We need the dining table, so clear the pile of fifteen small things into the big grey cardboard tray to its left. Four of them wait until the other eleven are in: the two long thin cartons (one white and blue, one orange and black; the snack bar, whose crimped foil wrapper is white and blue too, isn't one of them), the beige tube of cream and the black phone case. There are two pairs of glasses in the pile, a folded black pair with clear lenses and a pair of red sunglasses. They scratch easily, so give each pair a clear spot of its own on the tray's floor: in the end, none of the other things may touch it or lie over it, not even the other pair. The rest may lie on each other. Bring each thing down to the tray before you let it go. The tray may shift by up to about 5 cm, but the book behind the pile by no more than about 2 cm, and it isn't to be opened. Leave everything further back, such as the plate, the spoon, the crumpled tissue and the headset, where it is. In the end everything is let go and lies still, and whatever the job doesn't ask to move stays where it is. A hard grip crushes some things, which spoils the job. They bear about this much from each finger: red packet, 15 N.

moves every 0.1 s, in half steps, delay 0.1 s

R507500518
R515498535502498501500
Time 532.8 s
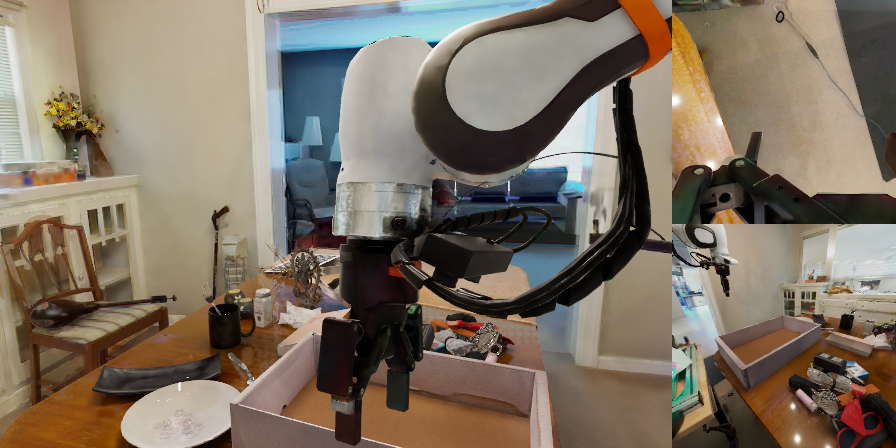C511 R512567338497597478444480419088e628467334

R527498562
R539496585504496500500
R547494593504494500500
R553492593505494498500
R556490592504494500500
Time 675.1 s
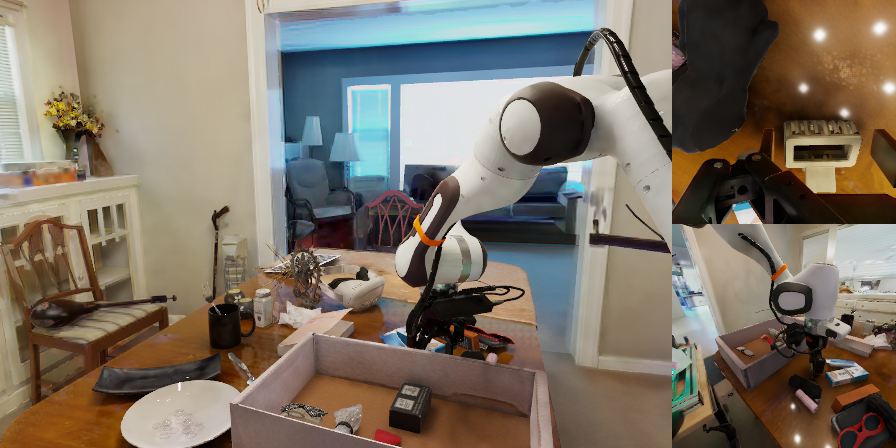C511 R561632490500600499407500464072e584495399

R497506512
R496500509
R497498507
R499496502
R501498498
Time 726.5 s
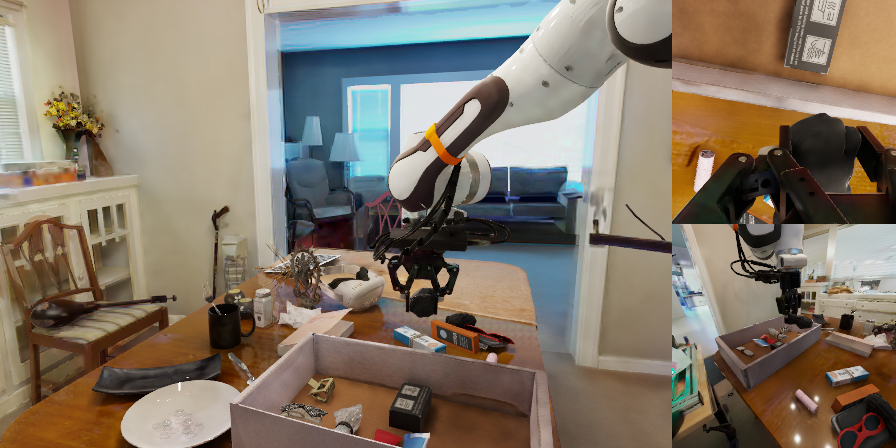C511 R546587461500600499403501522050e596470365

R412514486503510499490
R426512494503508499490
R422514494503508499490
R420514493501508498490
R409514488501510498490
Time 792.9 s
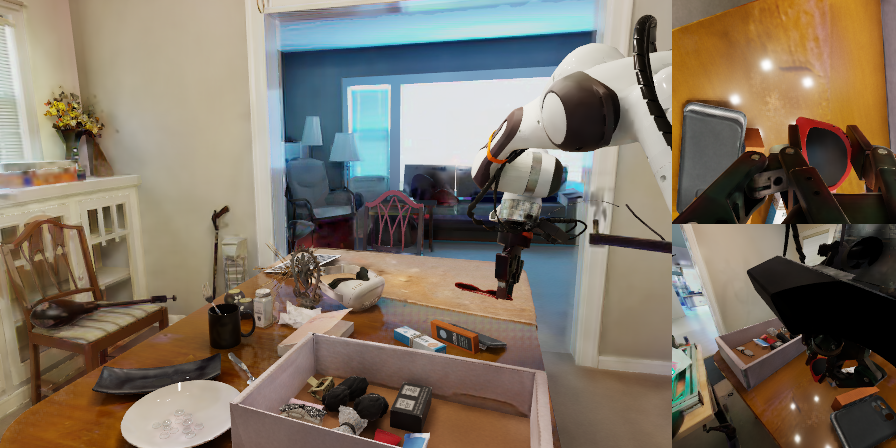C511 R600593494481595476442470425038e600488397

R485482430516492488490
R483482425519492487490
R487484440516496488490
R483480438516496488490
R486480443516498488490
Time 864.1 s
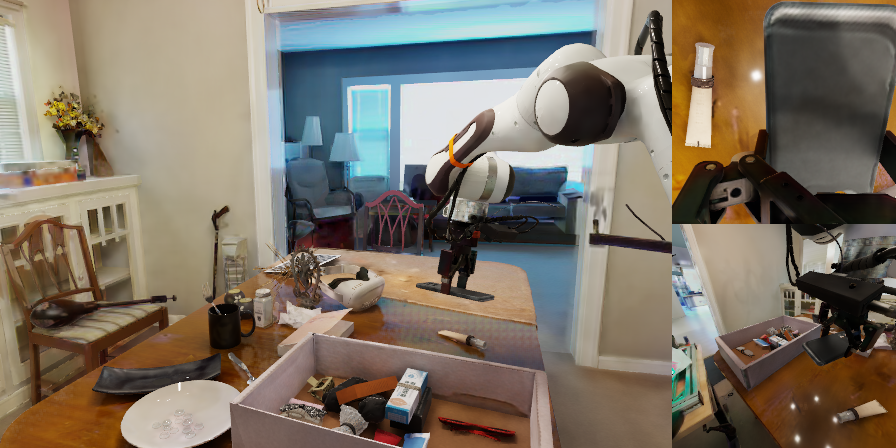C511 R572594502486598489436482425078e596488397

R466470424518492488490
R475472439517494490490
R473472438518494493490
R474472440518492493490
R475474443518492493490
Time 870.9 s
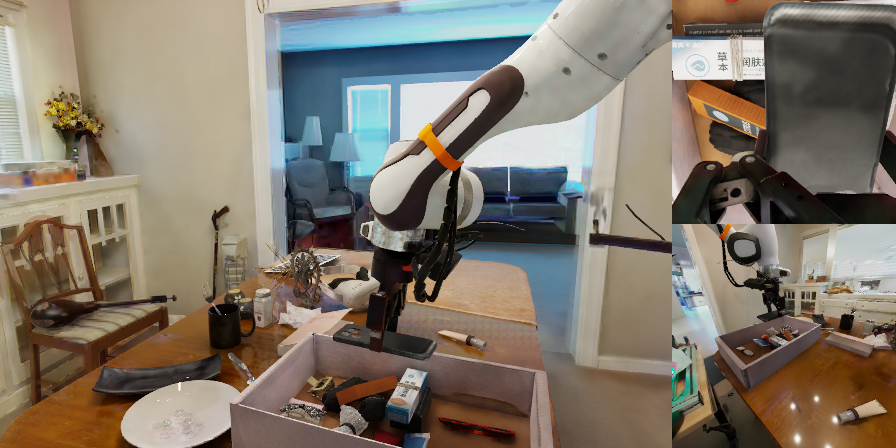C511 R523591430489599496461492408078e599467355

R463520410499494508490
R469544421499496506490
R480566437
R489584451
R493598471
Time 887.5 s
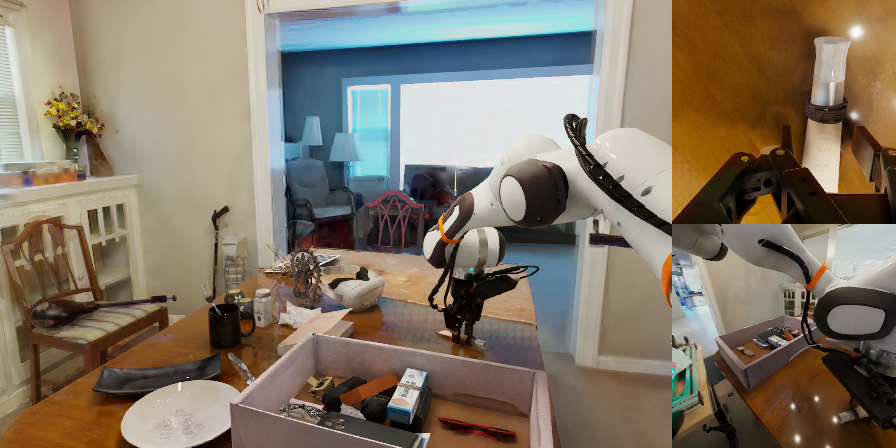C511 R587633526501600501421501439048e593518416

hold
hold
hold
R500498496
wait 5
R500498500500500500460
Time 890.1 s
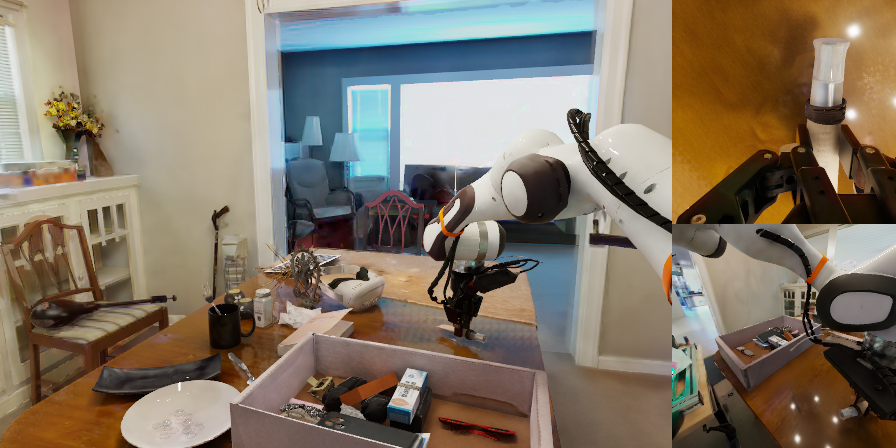C511 R586628527500600501421500439025e594515415

R501368483
R499356478
R486362452498494495490
R472372429498492495490
R461410409499488493490
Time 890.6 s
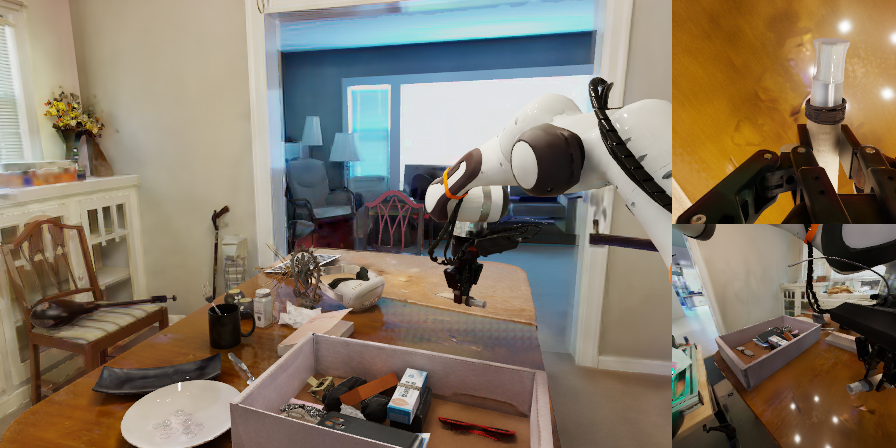C511 R584604526498600501422499438025e595504410

R458442396499486493490
R460466393499484493490
R462482394501484494490
R463486401502484495490
R463486405504482495490
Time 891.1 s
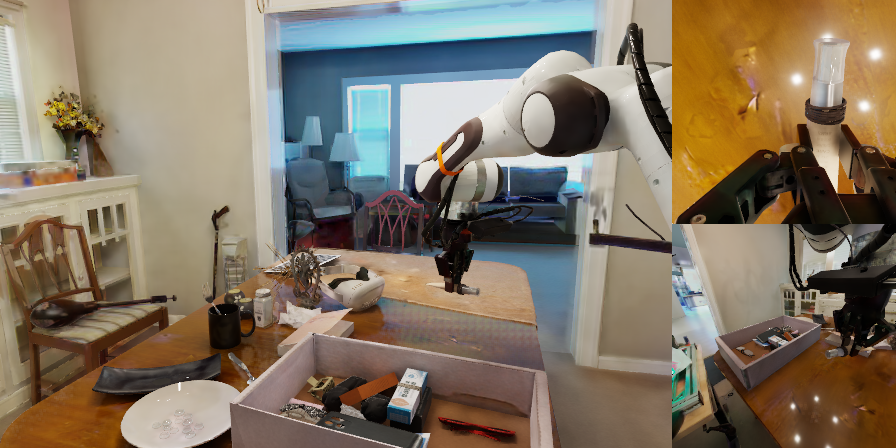C511 R574593511498600498427497431025e593491398

R460484406506482496490
R458482407508482497490
R455480408508482497490
R456480411508482497490
R461482420508484497490
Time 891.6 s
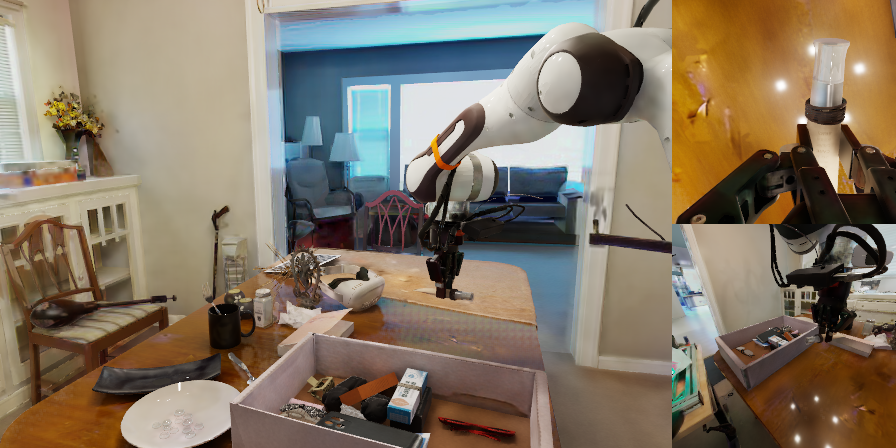C511 R565591495499600496435497424025e592482388

R467484431508486497490
R475486443508488497490
R483490460510492498490
R487490470510494498490
R489492475510496498490
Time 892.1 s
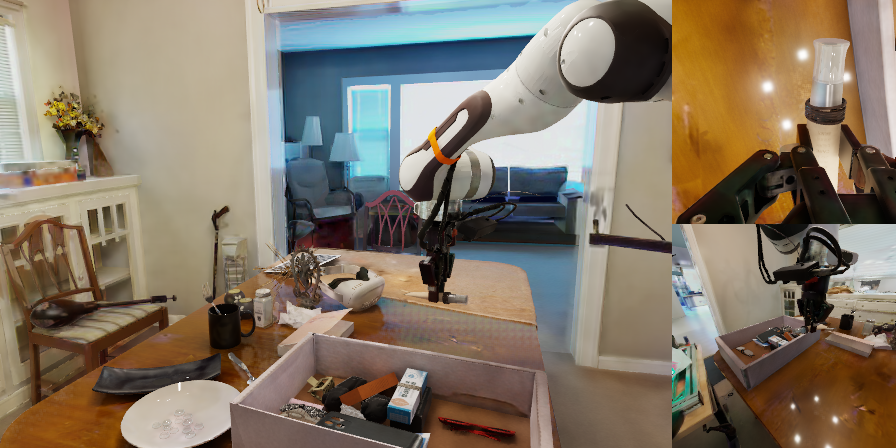C511 R558589483500600496441497419025e593476380

R491492481510496498490
R490494483508498497490
R489494484508498497490
R489494486508498497490
R489494486510498498490
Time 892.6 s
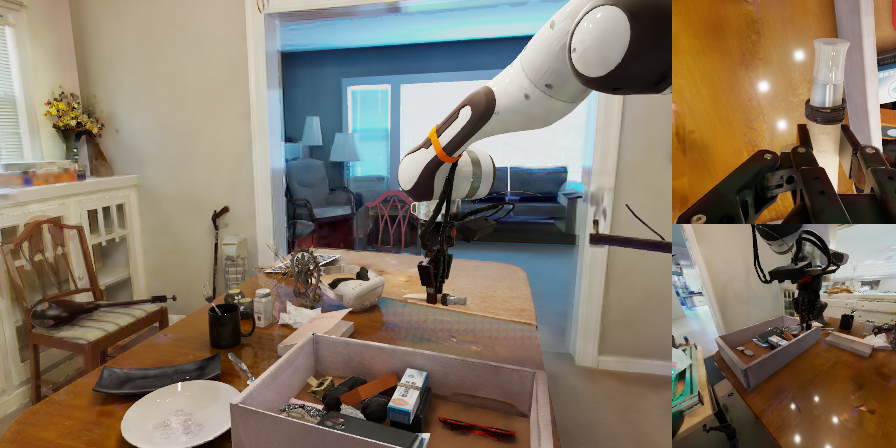C511 R556588479500600496444497417025e594475377

R492494492510498498490
R495494496510500498490
R497494501510502498490
R498494504508502497490
R500496504508502497490
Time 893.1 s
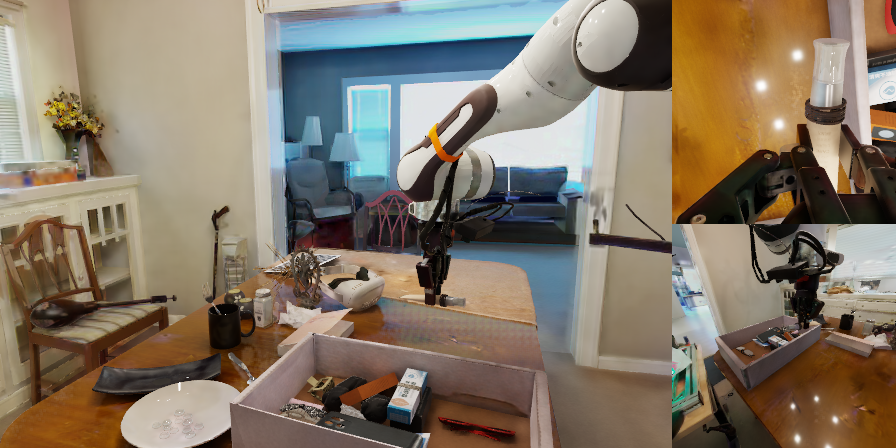C511 R555588477500600496445497417025e595474376

R500496504508502497490
R498496504507502499490
hold
hold
hold
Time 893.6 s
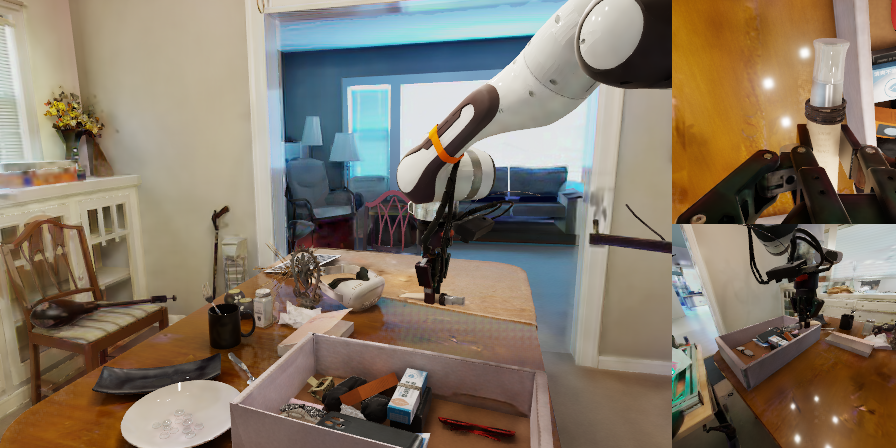C511 R555587478501600500444500417025e595474375

hold
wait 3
R489504484499498502490
R478504466499496502490
R462506442498494504490
R450504424498492504490
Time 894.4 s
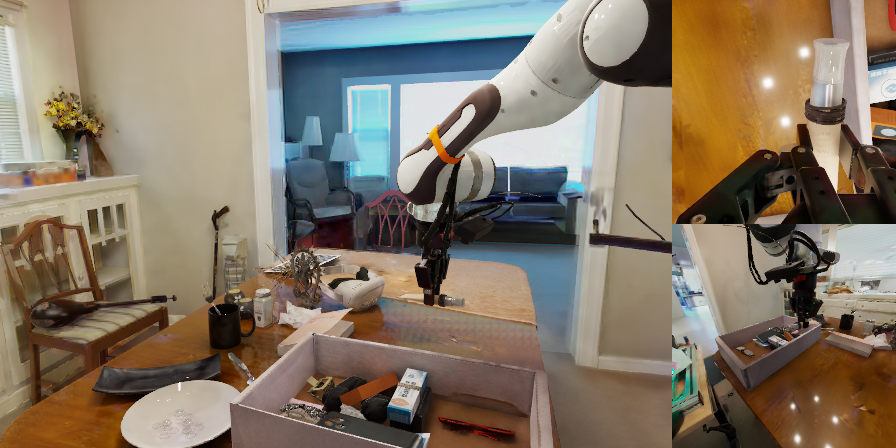C511 R554588476500600500445500417025e595473373

R447502416498492505490
R449500412498492505490
R449498412498492505490
R449500412498492505490
R462498433498494505490
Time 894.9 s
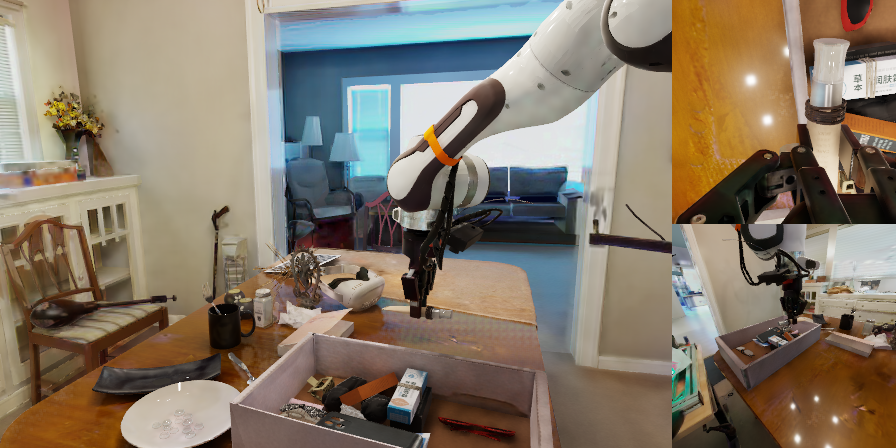C511 R544589461499600498450498414025e596470367

R460500432498496505490
R459500430497496507490
R452502420497494507490
R457500433497496507490
R456500431497496507490
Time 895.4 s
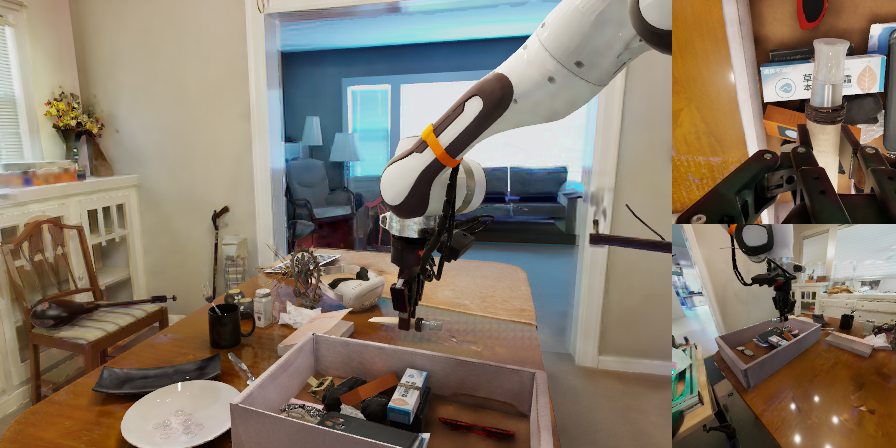C511 R536590448497600497454496411025e598469362

R453498427497496507490
R448500420496494509490
R456498435497496507490
R455500432497496507490
R454500430497496507490
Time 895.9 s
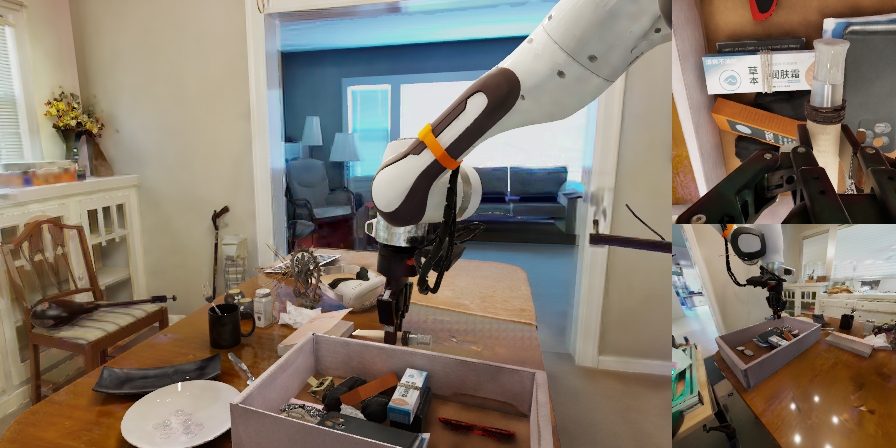C511 R528591436495600496458495409025e599467357

R448502420494494508490
R456500435495496507490
R459518438495496507490
R461536444495496507490
R460554441495496507490
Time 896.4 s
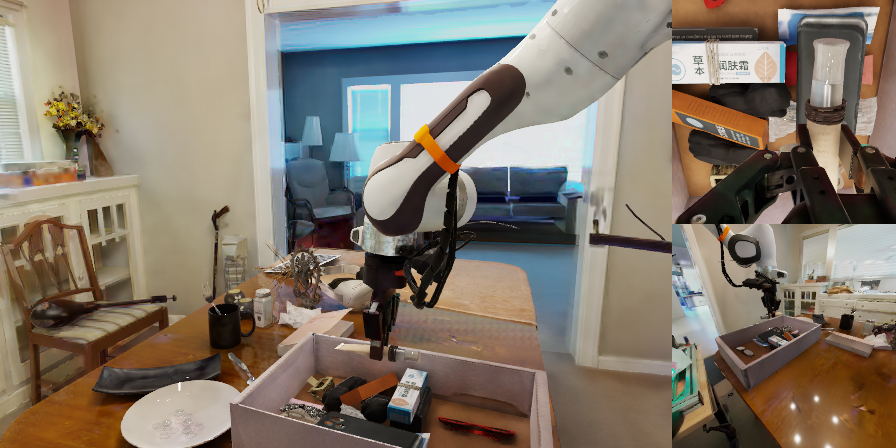C511 R521592424493600495462493408025e599467355

R463576460496498505490
R468590479
R472596499
R477580507
R479572508
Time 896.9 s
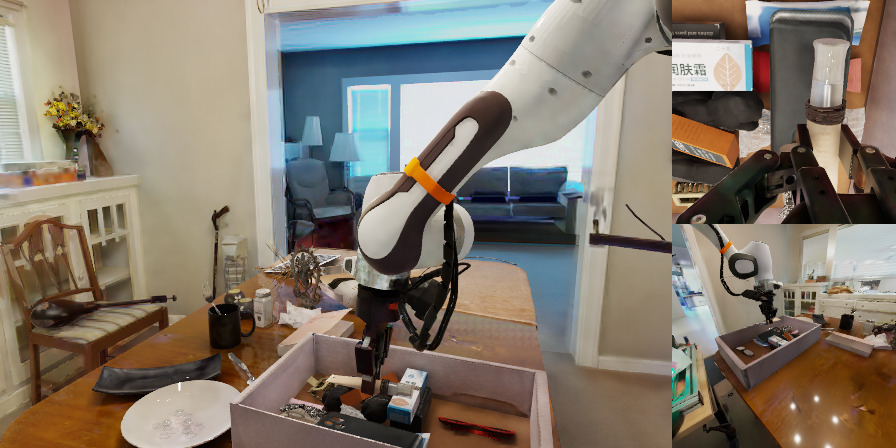C511 R517604417492600494464492407025e594468357

R480560506
R481550505
R481544505
R483536504
R487532501
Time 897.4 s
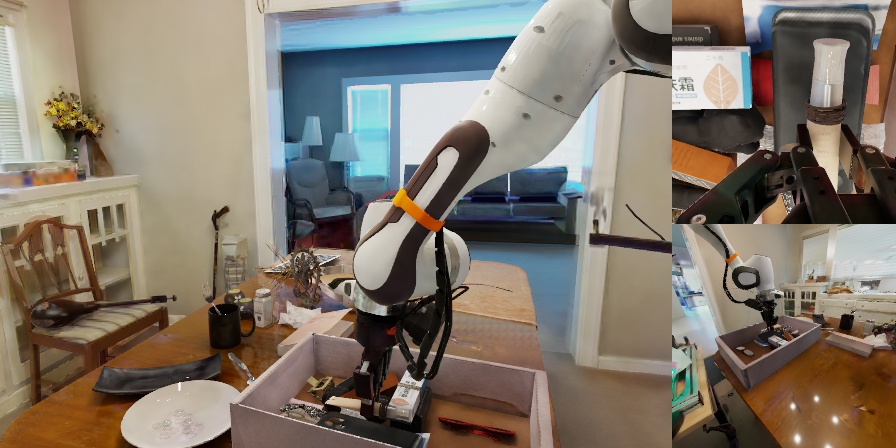C511 R517614417492600494463492408025e588471363

R489528500
R492526499
R492524499
R492522499
R491522500
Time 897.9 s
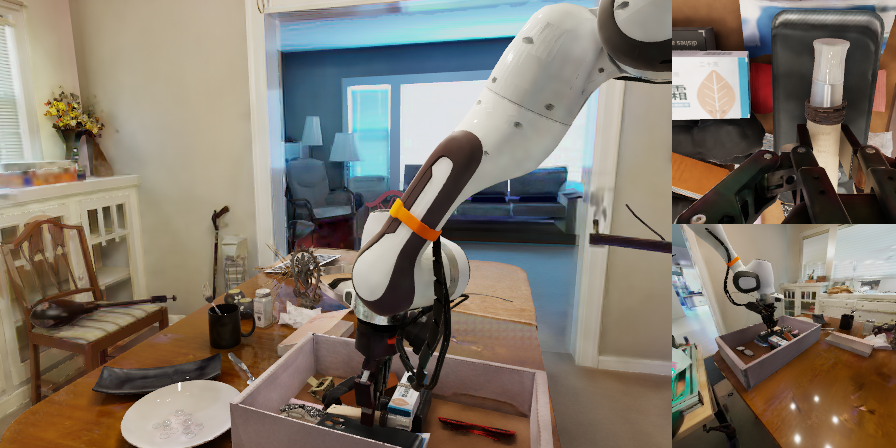C511 R517617417492600494463491408025e586472364

R491518500
R489516500
R488512501497498503514
R488510501497498503514
R490510502497498503514
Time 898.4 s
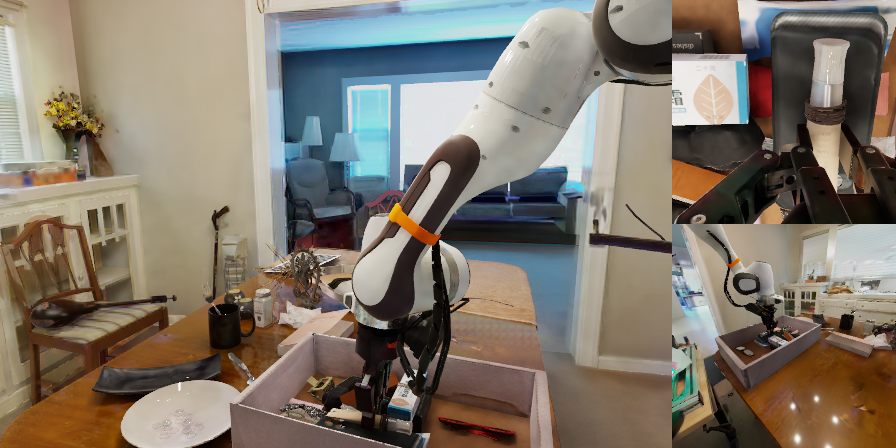C511 R518619417492600494463491408028e585473365

R490510502498498504507
R490508502
R492508503
R492504503
R494500504
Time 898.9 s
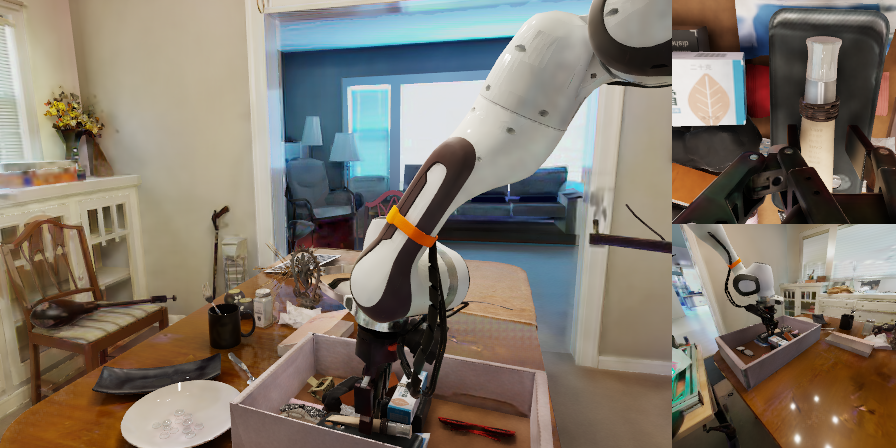C511 R517620417491599493464490407039e584473365

R494498504
R497498503
hold
hold
hold
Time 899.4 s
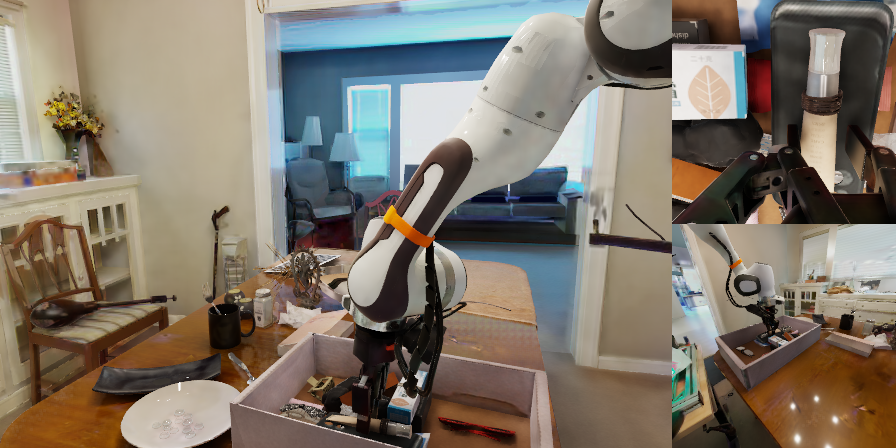C511 R516620417490599493464490407039e584473366

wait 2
R504478500
R505456502
R507424503
R513396501
R523366502
R535348500
R563346497501502492540
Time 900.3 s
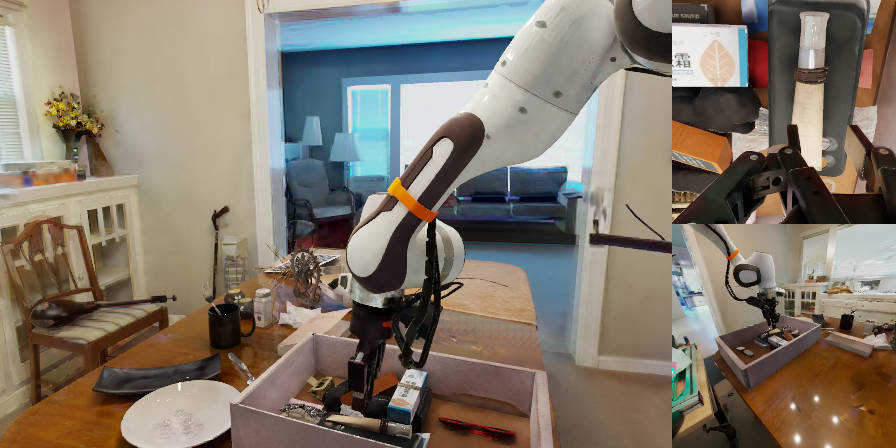C511 R514608418489599493465489407039e590470361

R586350492505504489540
R610362487506504487540
R625374483507504488537
R635384476508504486528
R638388473510506487519
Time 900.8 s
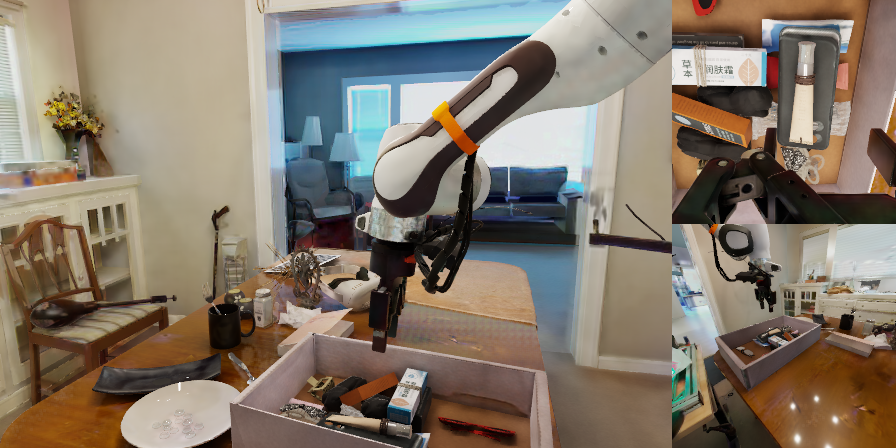C511 R525583419493600494466492406073e607465347

R635394472510506487510
R629398474509506489500
R611418477508506491500
R594438480508506492500
R568466484506504492500
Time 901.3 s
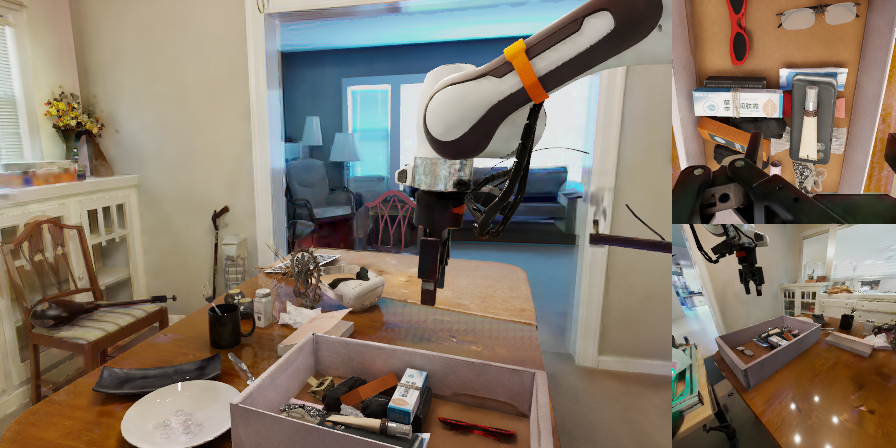C511 R543564416497600498465497407088e622466331

R549488489503504493500
R536502494503504493500
R530506496502504495500
R529506498502504495500
R527504499502504495500
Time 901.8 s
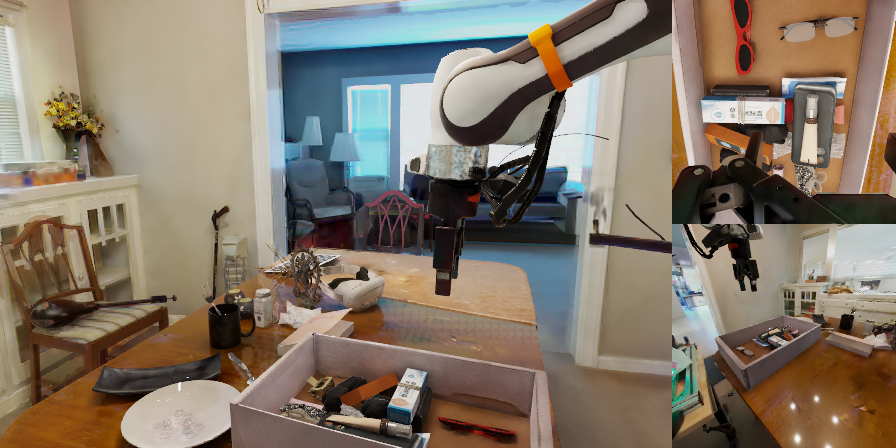C511 R547561415498600499465499406088e627468327

R523502497502504496500
R517498496
R511496496
R503496497
hold
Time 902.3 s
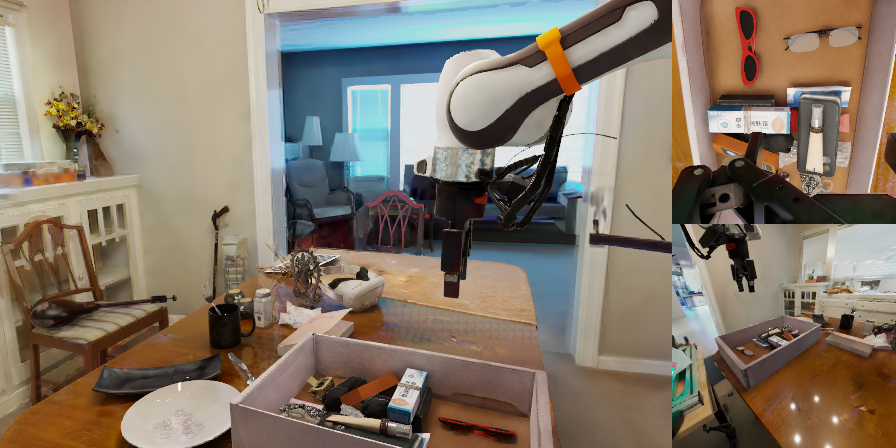C511 R550561415500600500463500407088e628468325

hold
hold
R497502501
R497502501
R497502501
R497502501
R497502501
R497502501
R497502501
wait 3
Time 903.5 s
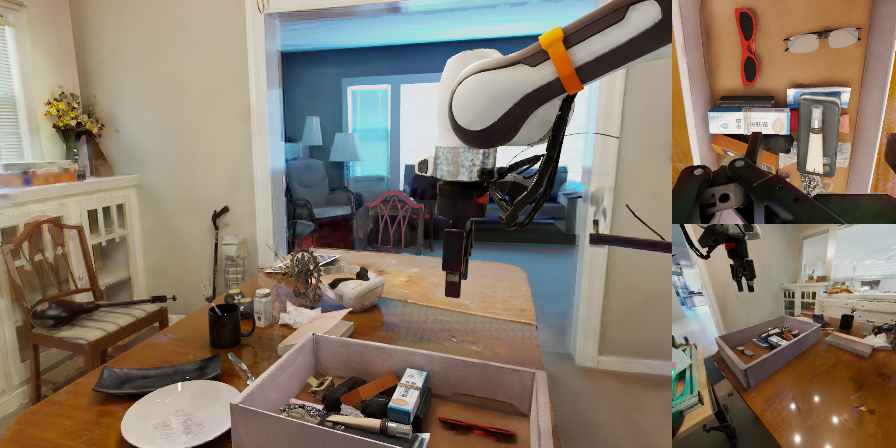C511 R551561414500600500463500407088e628468325

hold
R497498501
R497498501
R497498501
R497498501
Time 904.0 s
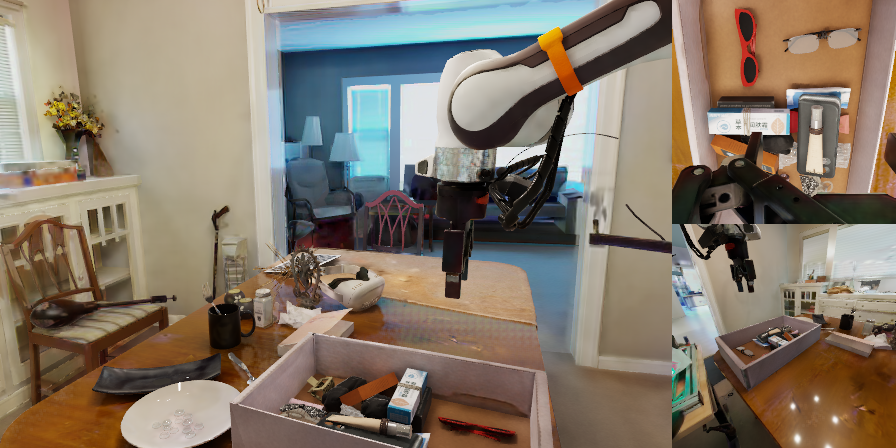C511 R551561414500600500463500407088e628468325

R497498503
R497498503
R497498503
hold
hold
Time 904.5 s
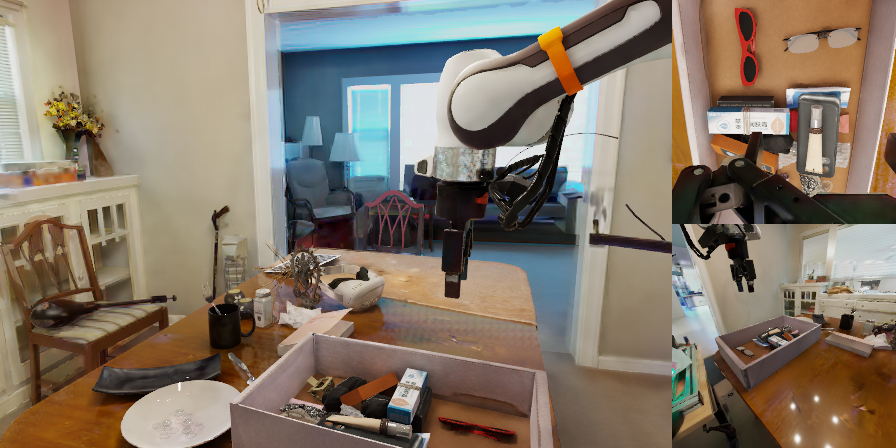C511 R550561414500600500463500407088e628468325

hold
hold
hold
hold
hold
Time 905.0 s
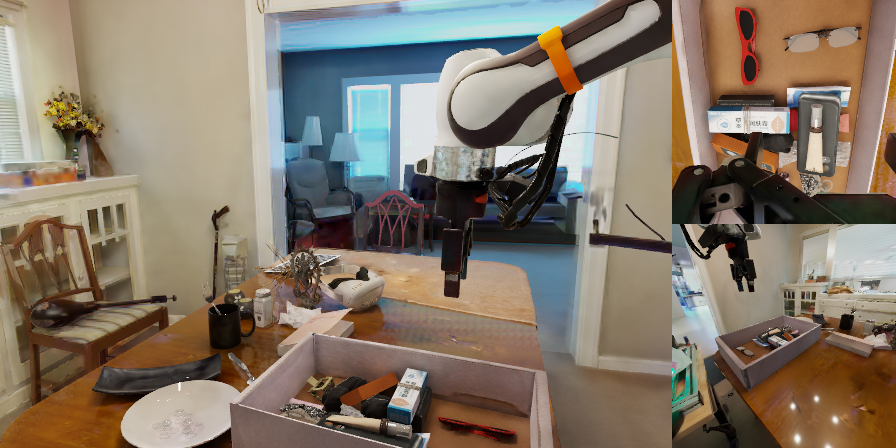C511 R550561414500600500463500407088e628468325

done
